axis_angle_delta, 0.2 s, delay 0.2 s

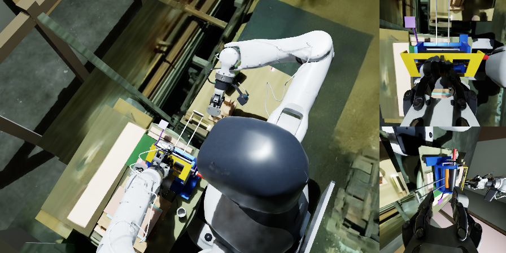R 256 -276 285, -18 75 -64, -3 64 77, 43. L 326 -2 254, 2 -61 -79, -100 -4 1, 11. Camera 150 125 1337, 15 -27 -95, -87 -50 0

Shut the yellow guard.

right gripper: 4.4
left position: 0.1 -2.7 -2.4; rotation: 1.00 0.03 -0.03 14.2; gripper: 0.0
